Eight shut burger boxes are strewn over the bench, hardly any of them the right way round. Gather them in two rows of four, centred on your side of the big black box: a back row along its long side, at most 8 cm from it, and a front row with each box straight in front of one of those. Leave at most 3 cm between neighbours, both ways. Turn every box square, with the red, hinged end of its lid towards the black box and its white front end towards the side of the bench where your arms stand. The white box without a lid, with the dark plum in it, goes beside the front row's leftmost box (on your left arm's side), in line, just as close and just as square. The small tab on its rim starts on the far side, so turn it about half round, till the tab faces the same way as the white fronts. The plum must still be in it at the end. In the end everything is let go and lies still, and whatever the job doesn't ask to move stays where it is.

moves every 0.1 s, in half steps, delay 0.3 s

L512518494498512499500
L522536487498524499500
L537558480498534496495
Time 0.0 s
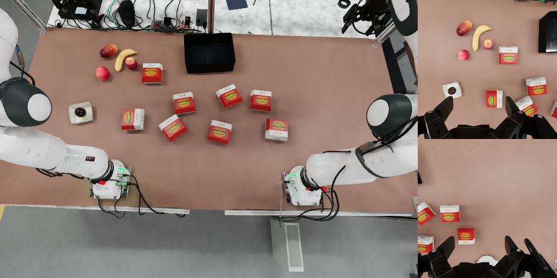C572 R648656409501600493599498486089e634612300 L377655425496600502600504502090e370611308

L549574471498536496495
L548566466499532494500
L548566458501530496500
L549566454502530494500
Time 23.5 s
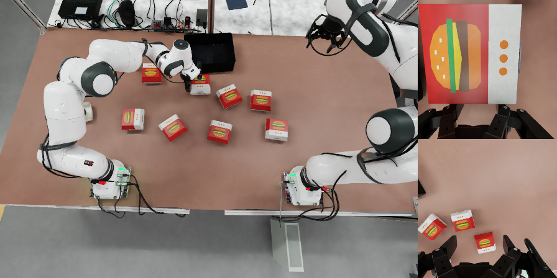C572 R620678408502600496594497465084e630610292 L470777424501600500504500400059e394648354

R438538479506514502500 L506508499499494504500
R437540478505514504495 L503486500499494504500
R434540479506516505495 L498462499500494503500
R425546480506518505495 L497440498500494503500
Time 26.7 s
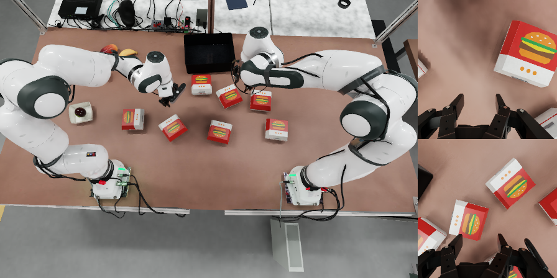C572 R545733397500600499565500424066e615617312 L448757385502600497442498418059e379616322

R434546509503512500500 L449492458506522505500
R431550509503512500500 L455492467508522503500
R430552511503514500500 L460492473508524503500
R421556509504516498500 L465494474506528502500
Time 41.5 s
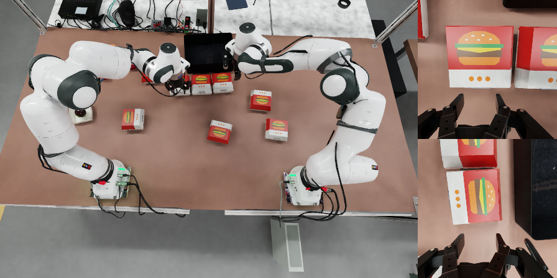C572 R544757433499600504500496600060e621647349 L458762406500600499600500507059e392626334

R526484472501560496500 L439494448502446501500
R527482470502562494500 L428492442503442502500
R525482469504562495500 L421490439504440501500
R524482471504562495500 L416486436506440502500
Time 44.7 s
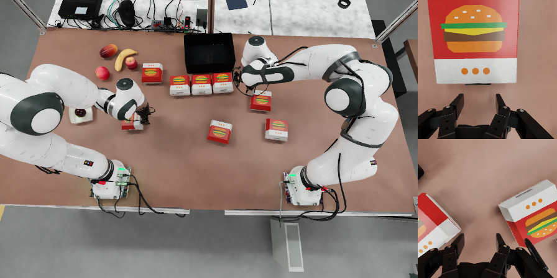C572 R554758410501600496579496439060e616629332 L413773367500600498499502600059e379612310

R528476479508566499500 L495502506504496501500
R527476477507566500500 L495498504504496501500
R525476479509566502500 L495500504504496501500
R527476480509566502500 L495500504
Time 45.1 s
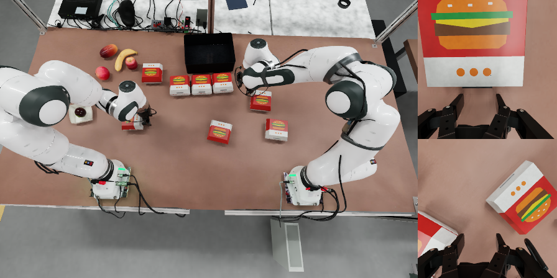C572 R556759406502600496556496417060e615627328 L414777367500600498499502600059e380614316

R527474480509566502500 L495500504
R527474480509566502500 L495500504
R525474483509566502500 L493500502
R522474487509568502500 L494500501
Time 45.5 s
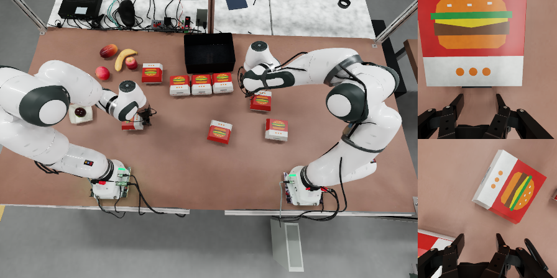C572 R557759404502600496533496406060e614625326 L414777367500600498499502600059e380614316

R522474491508568503500 L497500498
R519494494508550503500 L495500496
R518514496508534503500 L496500495
R517530497508520503500 L496500495
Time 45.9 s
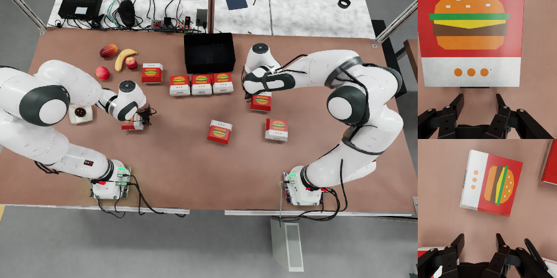C572 R558759402502600496505496400060e614624324 L413777368500600499498501600059e380614316

R514542501508516503500 L496500495
R511552505508514503500 L496500495
R510556510508512503500 L496500495
R511542513506510502500 L496500495
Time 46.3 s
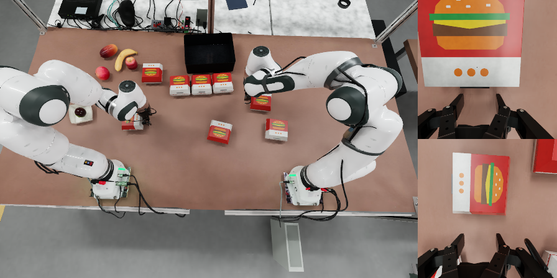C572 R559761400502600497492497400060e613624324 L413777368500600499498501600059e380614316

R511536515507510500500 L496502495
R510526517507510500500 L496500495
R510522520510510500500 L495500496
R510518520510508500500
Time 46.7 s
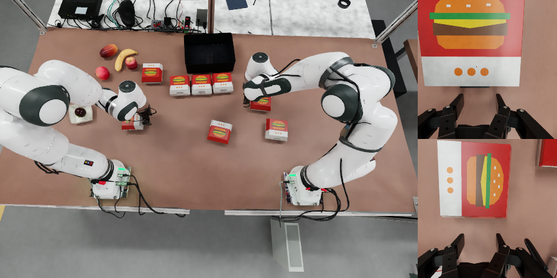C572 R559770399500600496491496400060e612627327 L413777368500600499497501600059e380614316

R510516520510508500500
R512516521508508499500
R512514521508508499500
R512514521508508499500
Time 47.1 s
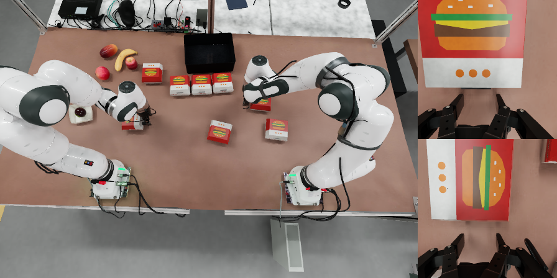C572 R559774398500600496491496401060e611629329 L413777367500600499497501600059e380614316

R511510523510508500500
R509506524510508500500
R509500524508508499500
R511496523508508499500
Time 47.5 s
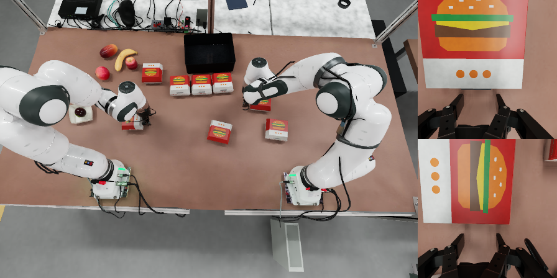C572 R559777398500600496491496401060e610630331 L413777367500600499497501600059e380614316

R511494525510508497500
R512494524510508497500
R511494523508510499500
R511494523508510499500
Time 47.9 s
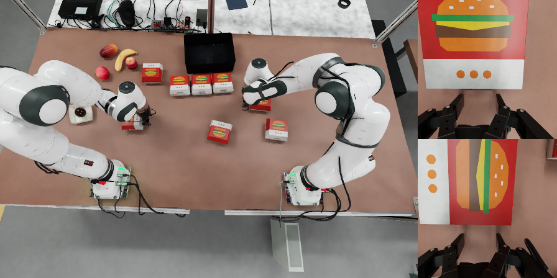C572 R559778398499600496491496401060e610631331 L413777367500600499497501600059e380614316

R511494523508510499500
R512494521508508499500
R512494521508508499500
R512494521508508499500
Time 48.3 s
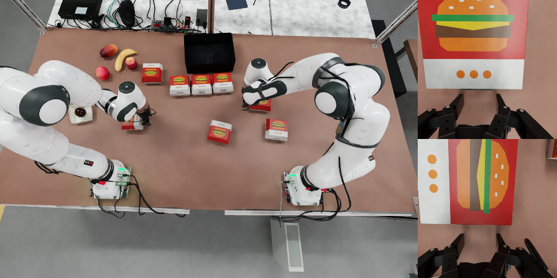C572 R559778398500600496491496401060e610631331 L413777367500600499497501600059e380614316

R512494521508508499500
R512494521508508499500
R510494517508508499500
R506494512506504499500
R504494505
R503494500
R503494500
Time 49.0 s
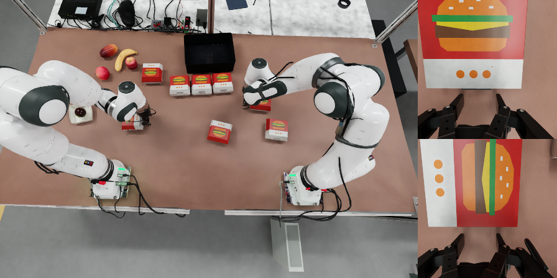C572 R560778401500600499488499401060e609631331 L413777367500600500497500600059e380614316

R503494500
R503494500
R503494500
R503494500
R503496500
R504496498
R504496498
R502496497
R518496496 L484500498
R535496493 L467500498
R542494484500488500500 L460500493500508500500
R541494471500476500500 L458498489501514498500
R537490460499460502500 L468498479496528499500
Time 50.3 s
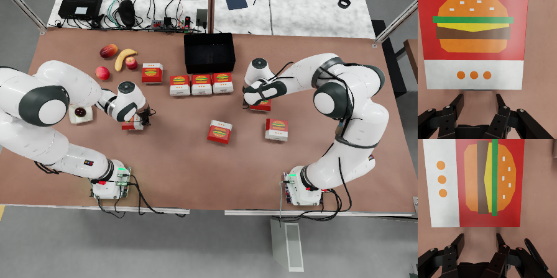C572 R560778402500600500487500401060e609631331 L412777367500600499497501600059e379614315

R533486452499450502500 L477496471491538498500
R530484450499444502500 L482496464487544501500
R532484449499442502500 L483496463486546502500
R537484450499442502500 L480494463485548504500
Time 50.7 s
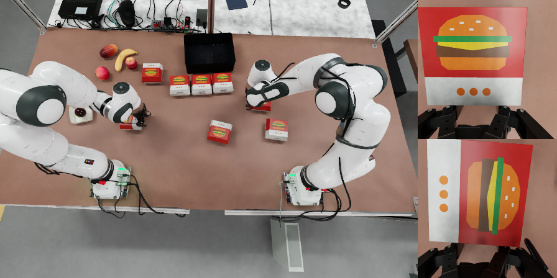C572 R565779400501600500498500400060e611630331 L406778365499600498507502600059e378613314

R540486452499442502500 L480494463485548504500
R543486455499442502500 L478496466485550504500
R544486458499440502500 L476496468485550504500
R544484460500440503500 L475496477486544505500
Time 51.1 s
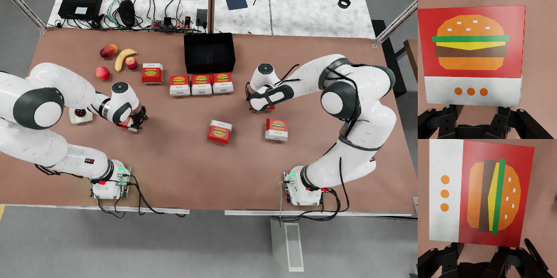C572 R568779394501600500525500403060e613628329 L402778361496600492531509595059e377612312

R546484464502440501500 L472496484491538506500
R549484467502442501500 L469496502496526502500
R550486470500442500500 L463496517500514500500
R550484472500442500500 L447496535502508497500
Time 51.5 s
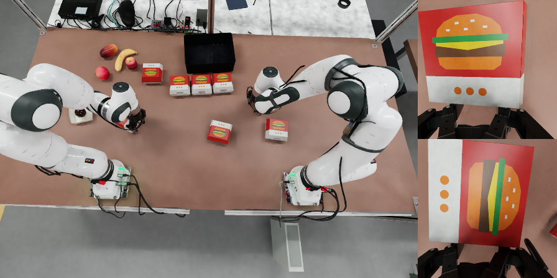C572 R573779389500600500551499414060e617625327 L398778356491599486552516584059e377612311

R551486475502440501500 L434496549506504495500
R550486480502442501500 L426498560510502493500
R550486482502444501500 L424500566513500489500
R539484487502458501500 L442500552512500491500
